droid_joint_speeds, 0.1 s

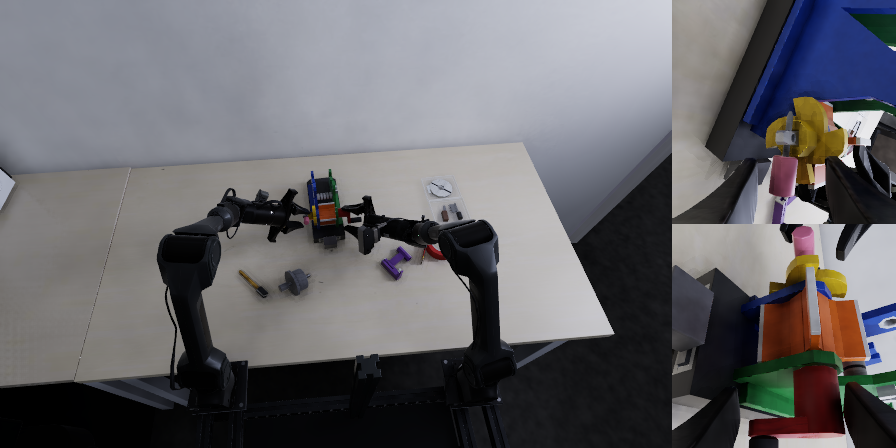R joints 17 131 -65 -57 -51 -39, 442 -18 71, 47 81 -34, 50 7 86, 57. L joints -5 119 -70 -74 47 11, 431 114 98, 30 -72 -62, 49 -44 75, 38. Camera -173 20 1005, 54 0 -84, -2 -100 -1

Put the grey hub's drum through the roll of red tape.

[-0.21, -0.51, 0.65, -0.06, -0.16, 0.24, 0.43, 0.25, -0.43, 0.25, 0.37, 0.19, -0.53, 0.60]
